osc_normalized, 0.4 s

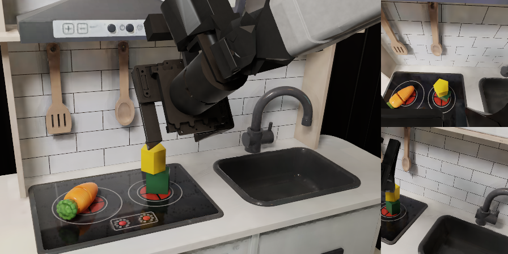R 396 127 116, 83 1 -55, 3 -100 2, 74. Camera -121 339 358, 85 -39 -37, -40 -92 4

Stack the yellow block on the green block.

[-0.004, -0.002, -0.004, -0.006, 0.010, 0.003, -0.98]
